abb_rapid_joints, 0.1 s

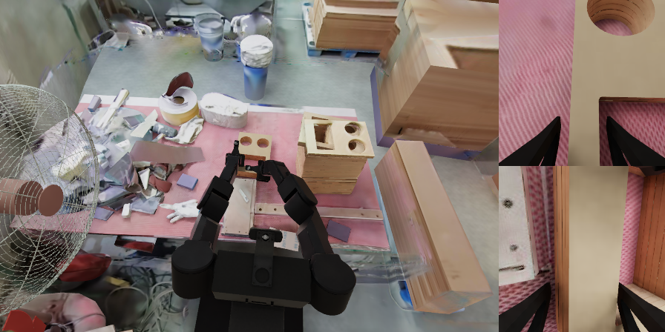R joints -64 -8 57 -16 11 45 17, 641 25 31, 39 25 -88, 91 0 41, 65. L joints 56 -1 -29 20 27 8 -34, 715 167 36, 65 0 -76, -1 -100 0, 46. Camera -183 37 1282, 57 3 -82, 10 -99 3
T_ROB_R: MoveAbsJ [-64.3,-8.3,57.3,-16.3,11.4,45.0,17.4], vmax, fine, tool0;
T_ROB_R: g_MoveTo 64.5;
T_ROB_L: MoveAbsJ [56.5,-0.9,-28.8,20.5,27.4,8.4,-34.2], vmax, fine, tool0;
T_ROB_L: g_MoveTo 46.3;

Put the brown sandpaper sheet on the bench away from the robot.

T_ROB_R: g_MoveTo 64.2;
T_ROB_L: MoveAbsJ [56.3,-1.2,-28.9,21.1,27.3,8.3,-34.1], vmax, fine, tool0;
T_ROB_L: g_MoveTo 47.9;
